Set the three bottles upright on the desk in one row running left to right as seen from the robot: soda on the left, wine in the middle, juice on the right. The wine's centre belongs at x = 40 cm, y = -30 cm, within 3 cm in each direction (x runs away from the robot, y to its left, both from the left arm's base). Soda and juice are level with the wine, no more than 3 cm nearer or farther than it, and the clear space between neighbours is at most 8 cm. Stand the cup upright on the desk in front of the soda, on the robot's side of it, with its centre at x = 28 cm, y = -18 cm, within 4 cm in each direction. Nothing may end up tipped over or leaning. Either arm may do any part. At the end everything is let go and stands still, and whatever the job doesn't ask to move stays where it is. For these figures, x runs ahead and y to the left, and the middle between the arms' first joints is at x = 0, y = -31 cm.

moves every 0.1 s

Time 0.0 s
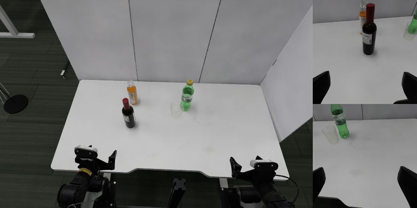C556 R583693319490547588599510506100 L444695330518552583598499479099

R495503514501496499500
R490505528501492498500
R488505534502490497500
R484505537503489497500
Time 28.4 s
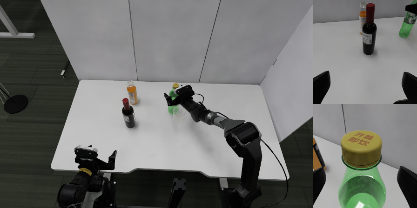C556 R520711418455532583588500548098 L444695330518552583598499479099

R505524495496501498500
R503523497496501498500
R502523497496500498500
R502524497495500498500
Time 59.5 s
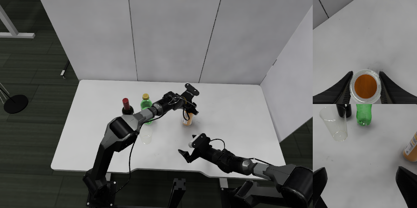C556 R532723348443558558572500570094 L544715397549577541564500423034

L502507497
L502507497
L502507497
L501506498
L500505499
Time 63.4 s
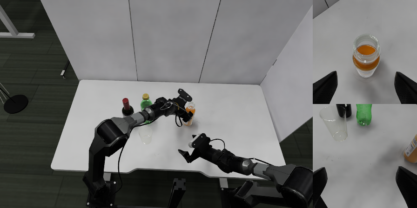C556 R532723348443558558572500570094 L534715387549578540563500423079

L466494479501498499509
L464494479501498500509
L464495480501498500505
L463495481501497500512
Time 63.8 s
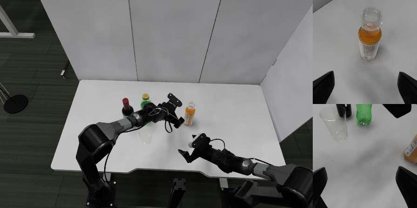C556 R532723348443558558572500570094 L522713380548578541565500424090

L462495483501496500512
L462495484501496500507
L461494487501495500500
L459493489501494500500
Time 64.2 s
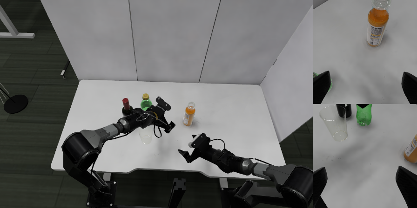C556 R532723348443558558572500570094 L509711374546578543569499427099

L460493490501494500500
L458493492501493500500
L456494492500492501500
L456494493499491502500
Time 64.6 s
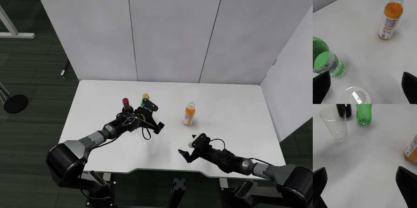C556 R532723348443558558572500570094 L495708372542577548575500434099

L457493496499490502500
L456492498499489502500
L456492500499488501500
L456492498498487501500
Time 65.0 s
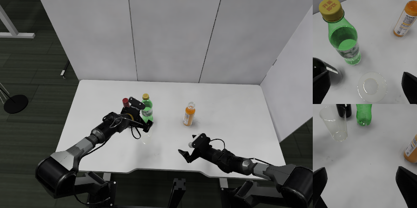C556 R532723348443558558572500570094 L481704372536577553583500444099

L455493497498486502500
L457493495498487502500
L458494495498486501500
L462496495498488501500
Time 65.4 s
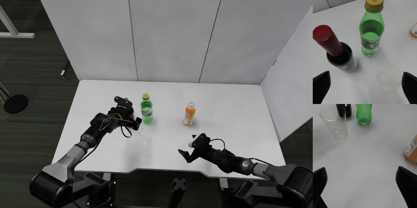C556 R532723348443558558572500570094 L467700372527578557591500458099

L468498495499489501500
L474499495499491502500
L482500496499494501500
L485501500498494501500
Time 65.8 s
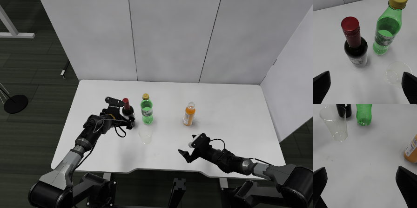C556 R532723348443558558572500570094 L460699371521578559594500466099

L486502502499495501500
L488502503499495501500
L492502505499497501500
L496503507
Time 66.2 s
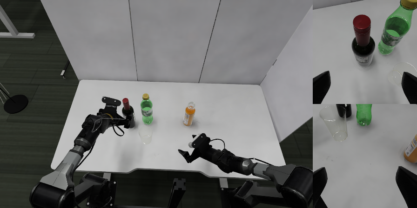C556 R532723348443558558572500570094 L456699372518579559596500471099

L498504509
L499505510500499501500
L500503509
L500501507
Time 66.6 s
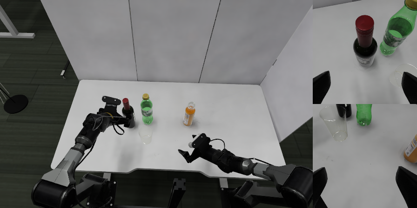C556 R532723348443558558572500570094 L456700373518579559596500471099

L500501505
L500501505
L500501505
L500501504
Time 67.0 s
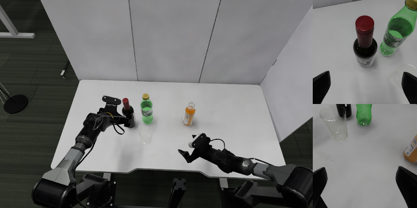C556 R532723348443558558572500570094 L456701374517579559596500472099

L500500503
L500500502
hold
hold
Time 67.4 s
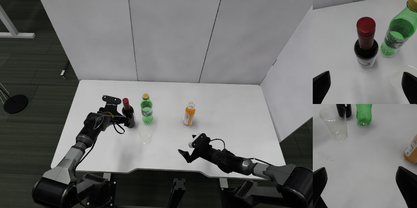C556 R532723348443558558572500570094 L456701375517579559596500472099

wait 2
L504505514
L508510527
L507508525
L508509528
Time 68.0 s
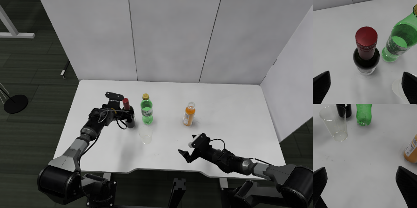C556 R532723348443558558572500570095 L458704382517579559596500472099

L509510532
L507508525
L506507522
L506506520
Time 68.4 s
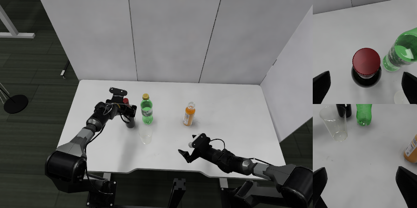C556 R532723348443558558572500570095 L460707390517579559596500472099

L506506519
L505505516
L503503509500500499460
L502501504500500500460
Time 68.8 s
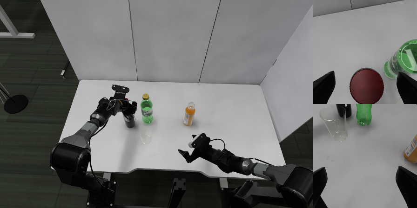C556 R532723348443558558572500570095 L462709395517579559596500472076

L501499500500500500460
L500499500500501500460
L500499499500501500460
L501500499500501500473
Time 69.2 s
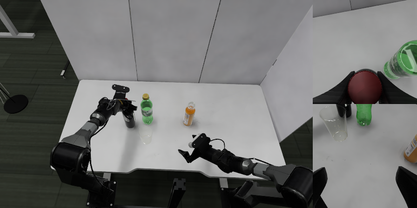C556 R532723348443558558572500570095 L462708395517579559596501472028

L501500499500500500482
L500500499500500500482
L499500499500500500482
L500492500501500499490
L501484501
L501473500
